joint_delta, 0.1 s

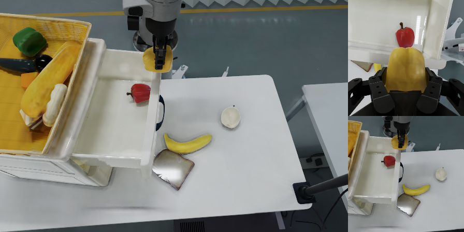R joints -9 -19 22 -129 1 112 47, 450 101 363, 2 -10 -99, -98 -18 0, 60. Camera 909 195 865, -47 -5 -88, -11 99 1

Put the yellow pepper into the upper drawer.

R457571470587461469485460
